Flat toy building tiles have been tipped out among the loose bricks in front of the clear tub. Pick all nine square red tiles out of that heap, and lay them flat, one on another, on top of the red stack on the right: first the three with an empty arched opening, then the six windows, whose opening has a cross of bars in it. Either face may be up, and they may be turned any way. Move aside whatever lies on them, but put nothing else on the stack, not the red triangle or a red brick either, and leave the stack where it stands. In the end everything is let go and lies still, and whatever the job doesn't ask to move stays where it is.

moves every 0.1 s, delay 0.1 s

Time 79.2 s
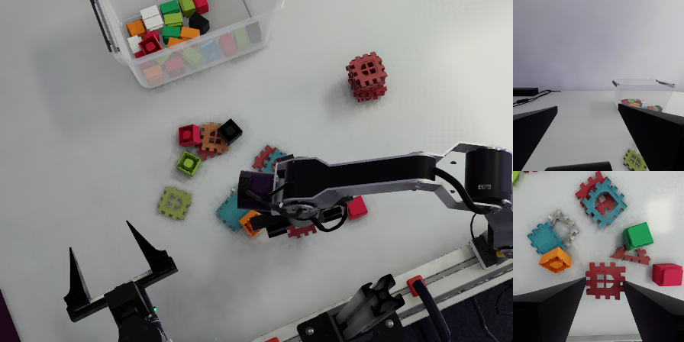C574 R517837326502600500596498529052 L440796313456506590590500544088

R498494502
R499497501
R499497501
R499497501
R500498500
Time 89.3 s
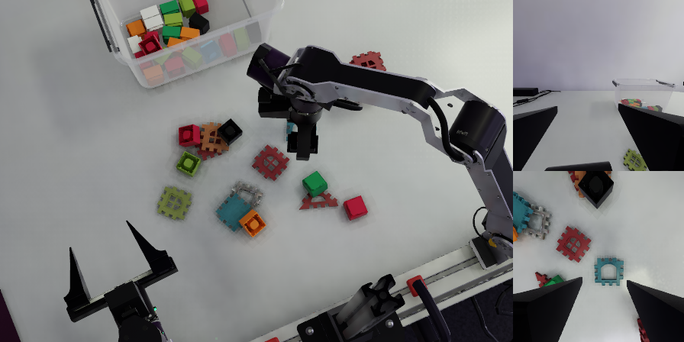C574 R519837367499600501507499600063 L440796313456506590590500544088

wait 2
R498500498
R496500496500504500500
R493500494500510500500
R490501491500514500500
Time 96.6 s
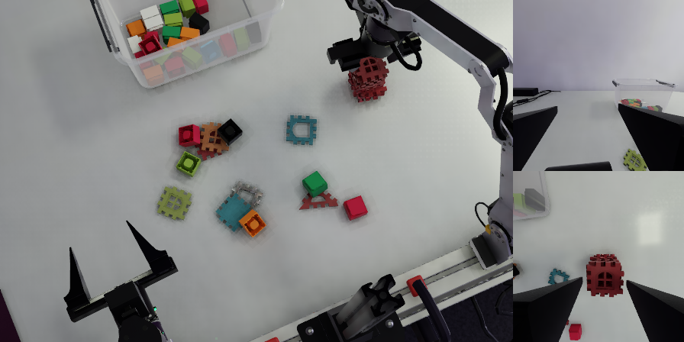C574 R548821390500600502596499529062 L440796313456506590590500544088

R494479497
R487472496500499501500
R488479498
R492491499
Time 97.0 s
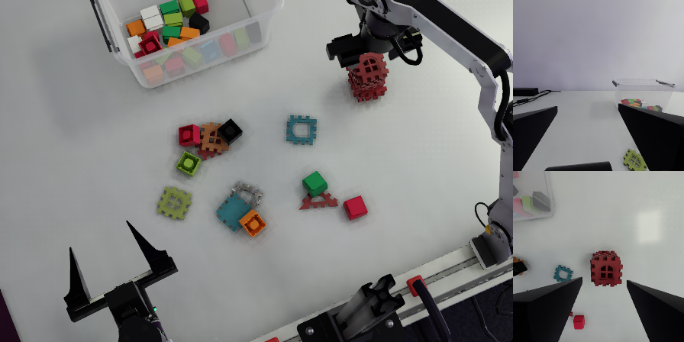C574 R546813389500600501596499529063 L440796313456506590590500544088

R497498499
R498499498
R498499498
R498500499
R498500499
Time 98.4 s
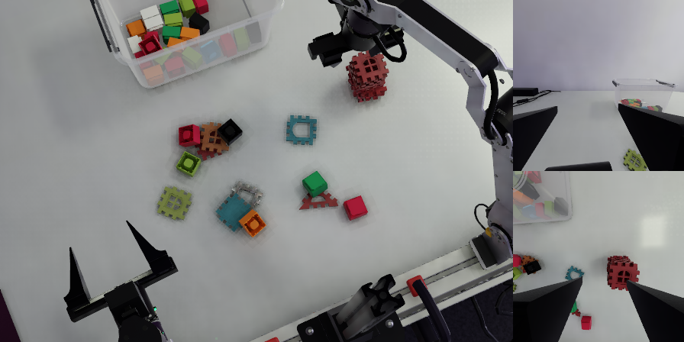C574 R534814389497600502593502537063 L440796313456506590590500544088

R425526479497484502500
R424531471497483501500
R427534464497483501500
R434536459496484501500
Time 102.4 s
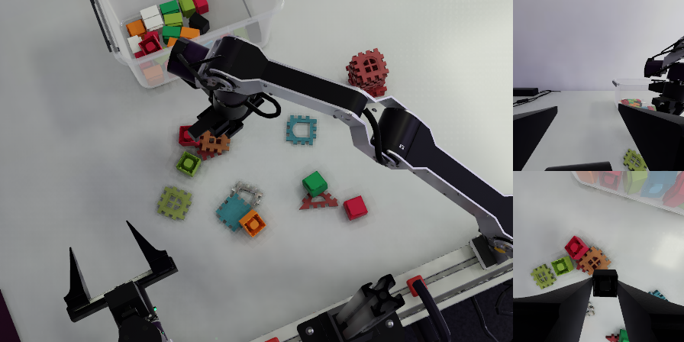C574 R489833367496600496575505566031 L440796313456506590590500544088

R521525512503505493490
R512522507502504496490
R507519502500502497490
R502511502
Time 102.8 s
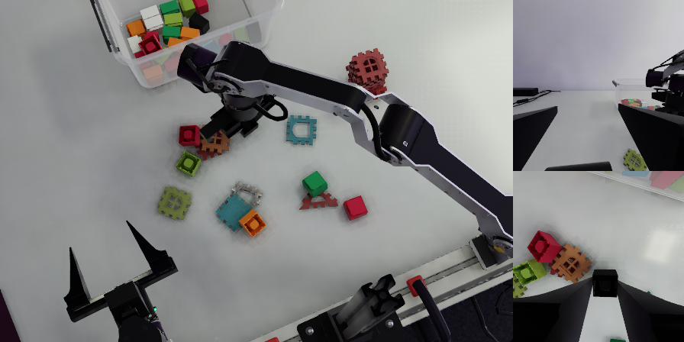C574 R495841370503600499578498563031 L440796313456506590590500544088

R501506502
R501504502500501500514
R501502502500501500513
R502494501500501500509
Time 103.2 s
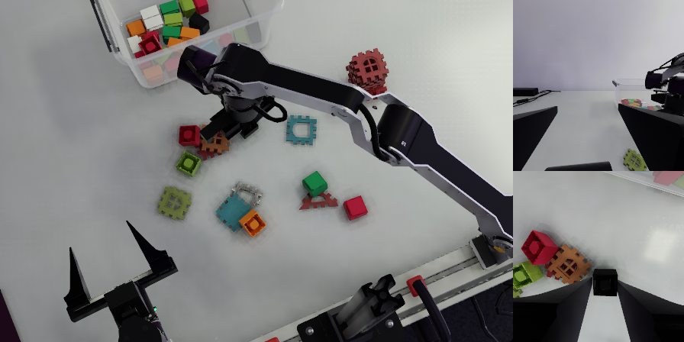C574 R495843370504600499578498563042 L440796313456506590590500544088

R501486501
R495474497500500501521
R487464495501499502521
R488474496501499502511
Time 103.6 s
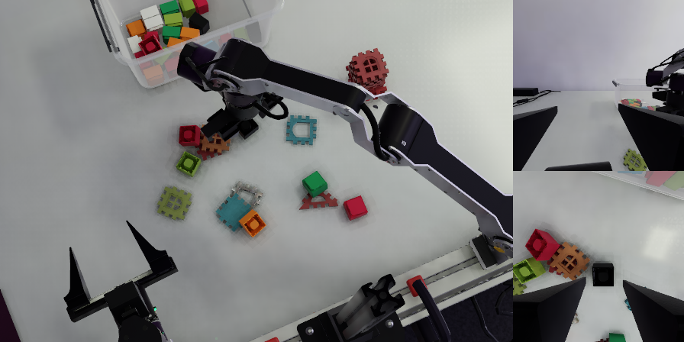C574 R495837370505600498578497562057 L440796313456506590590500544088

R491489497
R498502498
R500504498
R500501498
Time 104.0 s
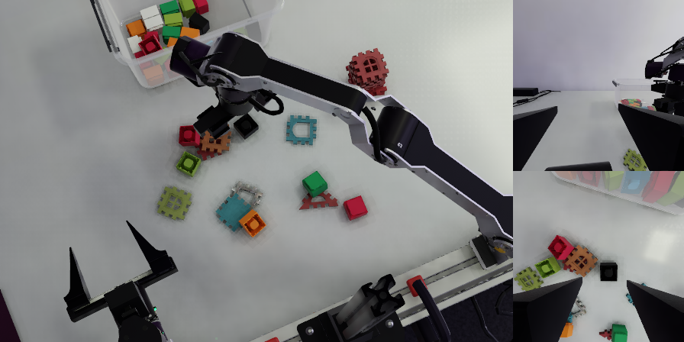C574 R493832369504600499578498562063 L440796313456506590590500544088

hold
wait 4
R499500500500498501500
R497501499500493501500
R494501499500487502500
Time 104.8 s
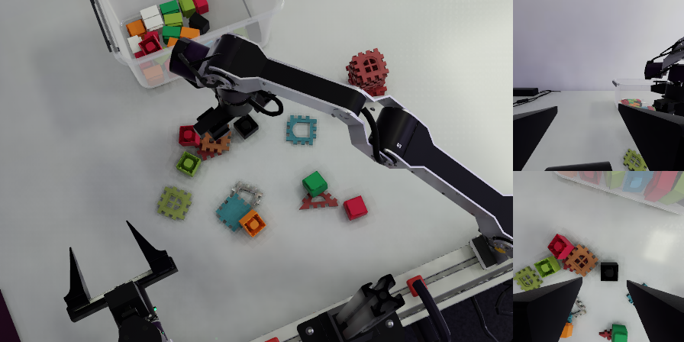C574 R493833369504600499577498564063 L440796313456506590590500544088

R490501498500482504500
R487502498501479505500
R487502496501476504500
R487503495501475504500
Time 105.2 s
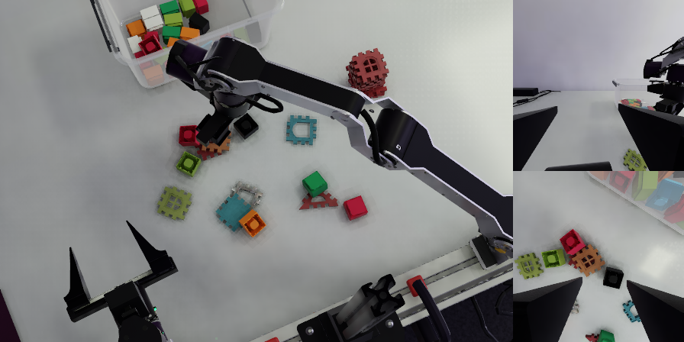C574 R489833369500600501556499583063 L440796313456506590590500544088

R486503495501475504500
R487503496501477504500
R488504497501481503500
R490503498501485503500
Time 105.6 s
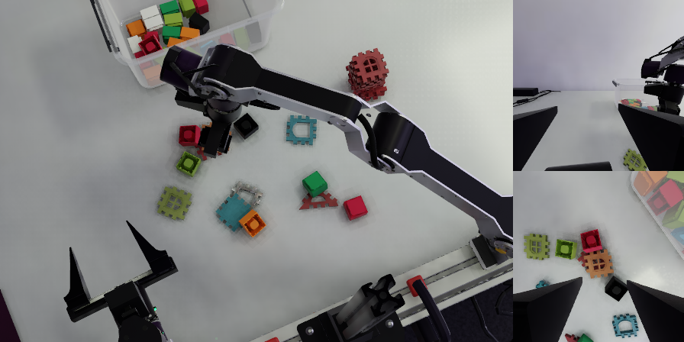C574 R485833367495600502525499597063 L440796313456506590590500544088

R493502498501491502500
R496502499500496501500
R498502499
R499502500
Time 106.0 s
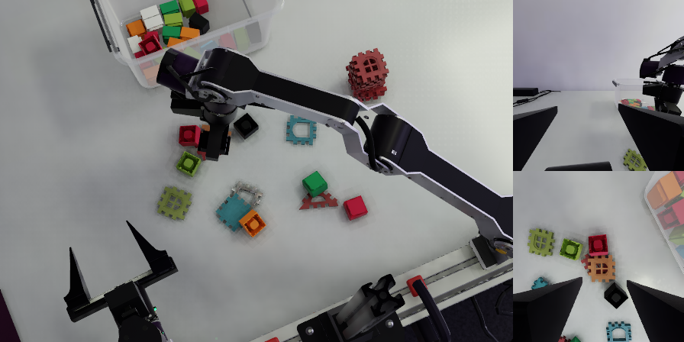C574 R483834366493600502515499599063 L440796313456506590590500544088

hold
hold
R498513497
R497524495
R499529494
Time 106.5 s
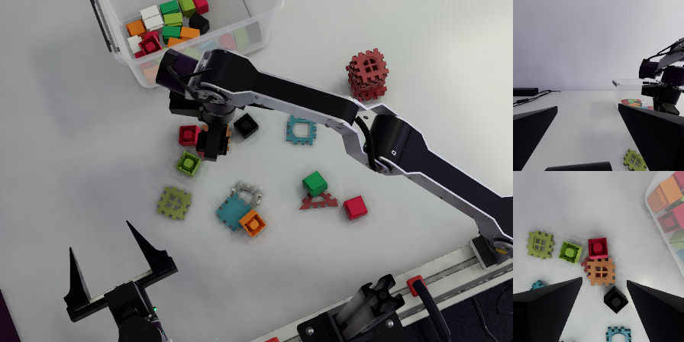C574 R481837366491600503514498599063 L440796313456506590590500544088

R500529496
R501518498
R502509499
R501502500500500500471
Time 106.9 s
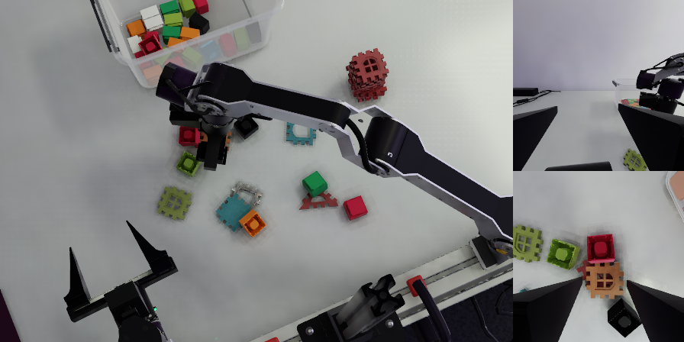C574 R481844365492600502513499599063 L440796313456506590590500544088

R500500500500500500471
R500499500500500500483
R500499500500500500483
R502494499500500500483
R504488498
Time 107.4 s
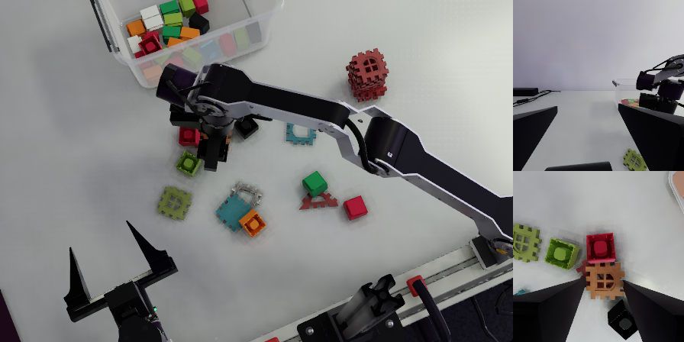C574 R481845365492600502513499599051 L440796313456506590590500544088

R503475498
R501464499
R498472500
R496485501
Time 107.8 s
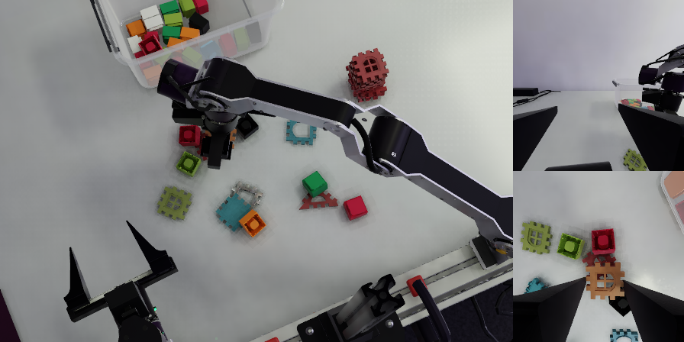C574 R482836365493600502513499599051 L440796313456506590590500544088

R499496500
hold
hold
R511499493
R523499487
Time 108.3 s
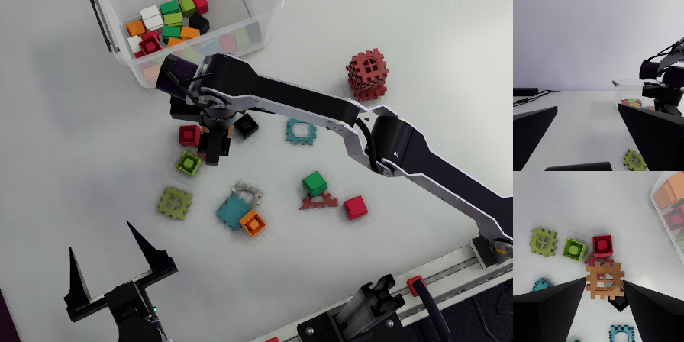C574 R483835364492600502514499599051 L440796313456506590590500544088

R533498482500499500490
R535495481
R531494482500498501490
R524507486
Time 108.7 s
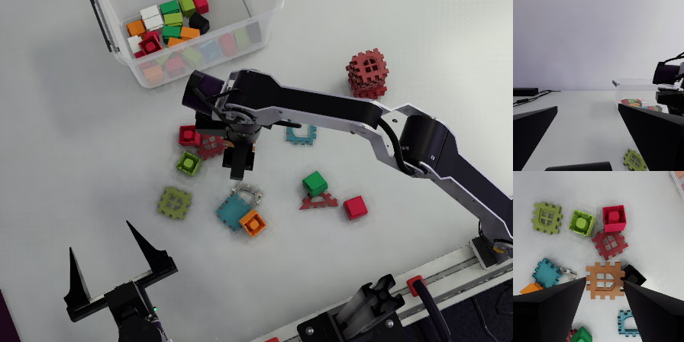C574 R493837358493600502513499599051 L440796313456506590590500544088

R518521490
R513520493
R509518496
R502516499
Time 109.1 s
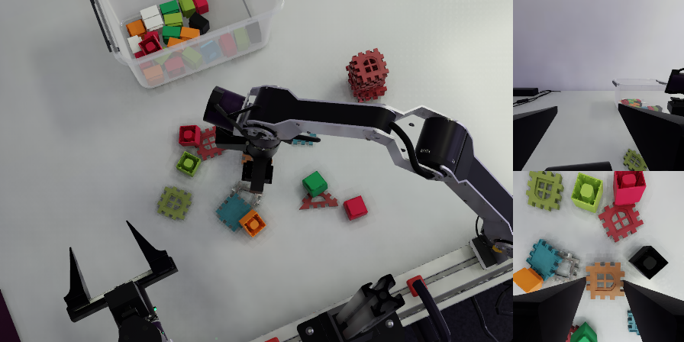C574 R500843355493600502512499599051 L440796313456506590590500544088

R500511500
R503508499
R502504499500499500514
R500502500501499500512
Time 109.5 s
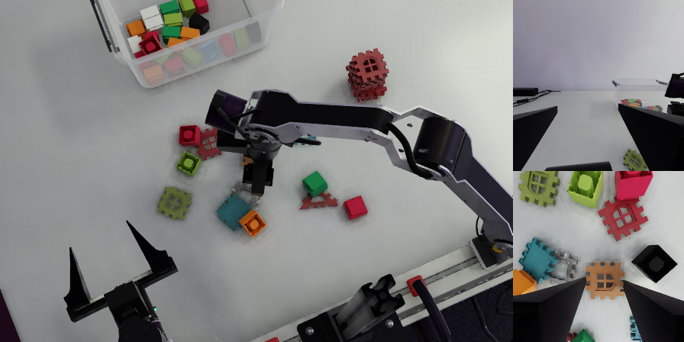C574 R500845355492600502512499599053 L440796313456506590590500544088

R500494500500500500509
R499486500
R495476502
R488466505
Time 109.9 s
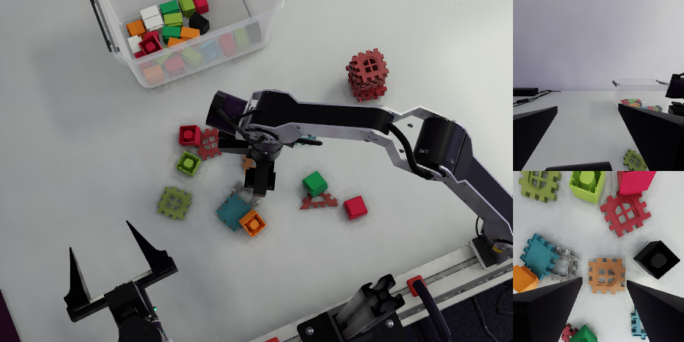C574 R501843354494600501511500599063 L440796313456506590590500544088

R489475505
R493488503
R498496501
hold
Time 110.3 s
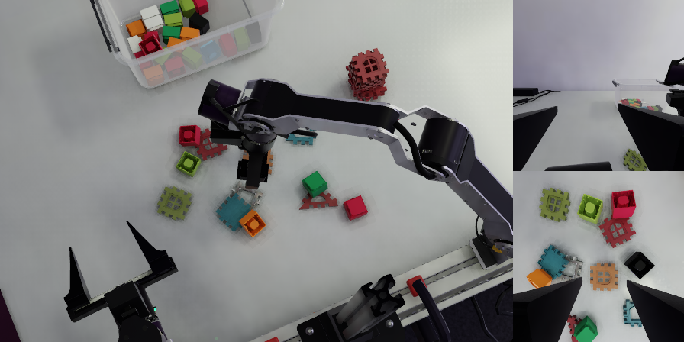C574 R497836355492600502511499599063 L440796313456506590590500544088

hold
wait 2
R498500501
R491499504500499501500
R481498507500499503500
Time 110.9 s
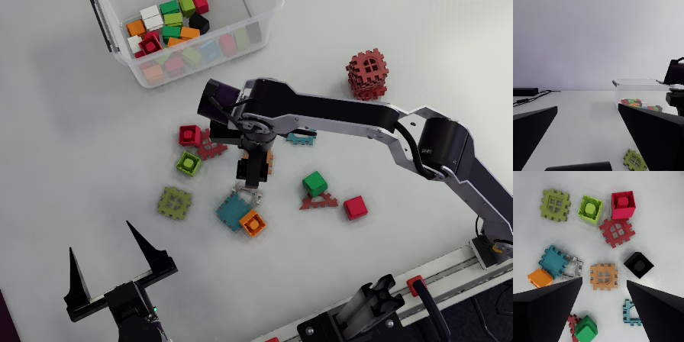C574 R497836356492600502511499599063 L440796313456506590590500544088

R472498511500499505500
R467498514500499505500
R465499516500498506500
R466500517500498506500
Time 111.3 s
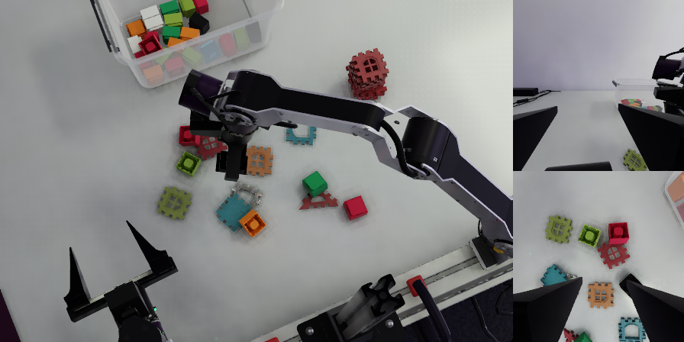C574 R486833359485599501509500600063 L440796313456506590590500544088

R470502517500499505500
R473503515500499505500
R478503513500499505500
R484504511500500503500
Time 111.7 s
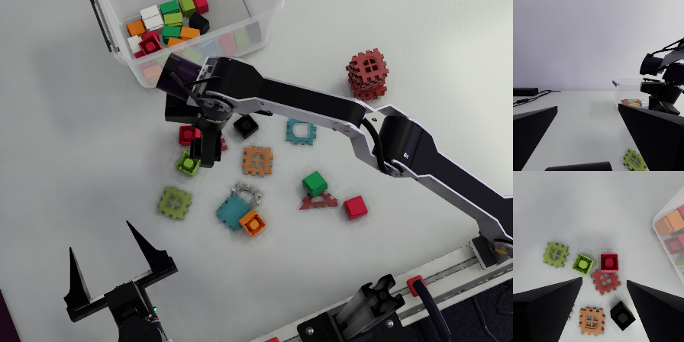C574 R474832364477597501506500600063 L440796313456506590590500544088

R491503508500500502500
R496503505
R500502503
R500501503
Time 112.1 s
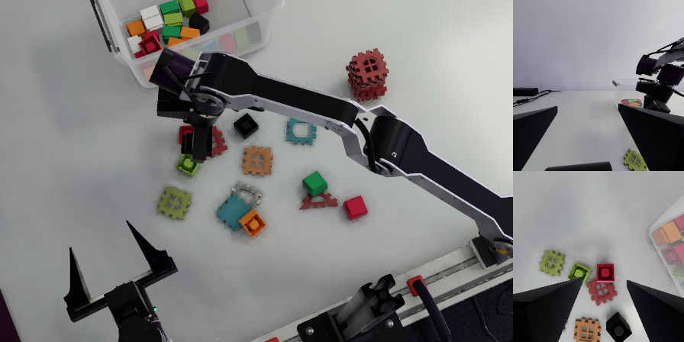C574 R471833365475597501506501600063 L440796313456506590590500544088

R500501502
R500501502
R500501502
hold
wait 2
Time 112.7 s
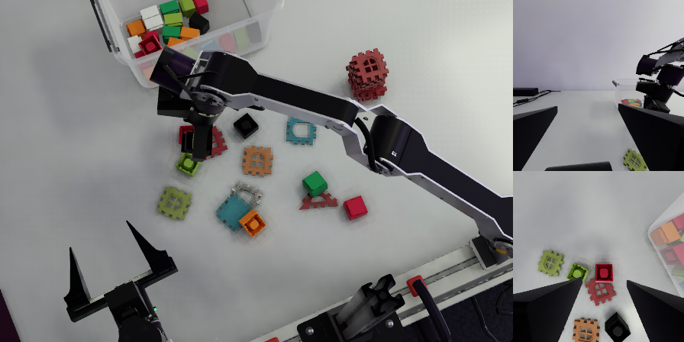C574 R471833366474597501506501600063 L440796313456506590590500544088

hold
R499510497499499499479
R497519494499498499479
R496525494499499499489
R496525495
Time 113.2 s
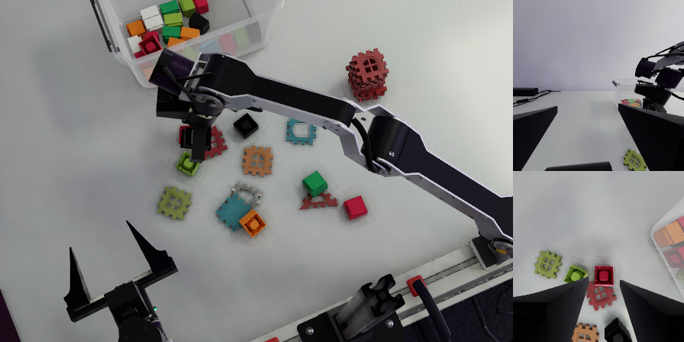C574 R470836366474596500505501600043 L440796313456506590590500544088

R499517496
R500508496
R500502497500500499470
R499500497500500500470
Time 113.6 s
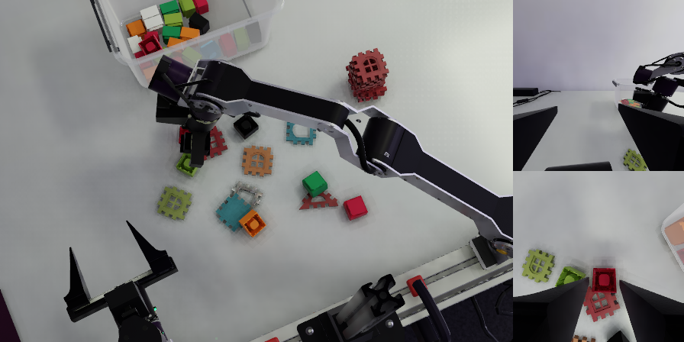C574 R469842366475597500505501600031 L440796313456506590590500544088

R499501497500500500482
R499500497500499500482
R499491498500499500482
R499483499
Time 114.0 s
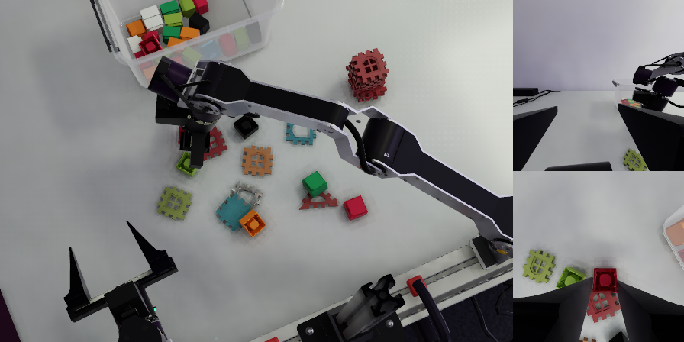C574 R469842365475597500505502600031 L440796313456506590590500544088

R499475499501500502490
R498470500502500504490
R499476500501500503490
R499486500
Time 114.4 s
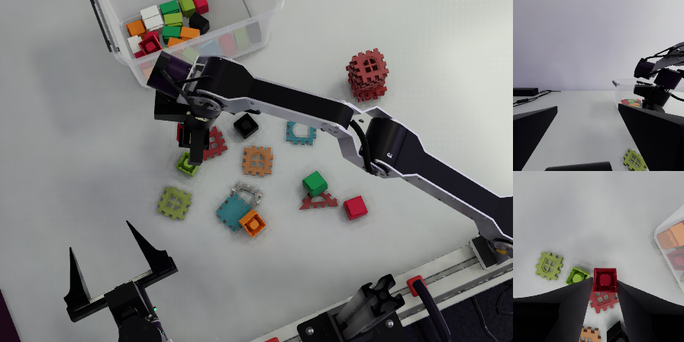C574 R469833365473596501504501600031 L440796313456506590590500544088

R500495500
hold
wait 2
R490494492501498505490
R481489484501497510490
